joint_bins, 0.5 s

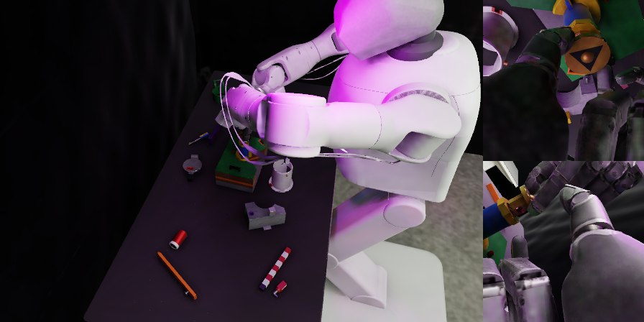R joints 51 -48 21 80 -8 31 -20, 416 -77 163, -31 94 16, -38 -28 88, 52, tips -55 -62 202, -52 -125 202, -28 -77 98, -6 -78 91, 12 -85 82. L joints 117 -27 -40 96 -120 -6 21, 425 8 165, 26 4 -97, 17 -99 0, 36, tips -49 75 197, -48 121 197, -26 79 99, -6 81 93, 13 87 83. Camera 227 890 994, 16 -67 -72, -97 -22 0

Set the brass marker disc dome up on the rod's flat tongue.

128 128 128 128 128 128 128 149 128 128 128 128 128 128 128 128 128 128 128 128 128 128 128 127 128 128 127 128 126 127 95 128 128 128 128 128 128 128 128 128 128 128 128 128 128 128
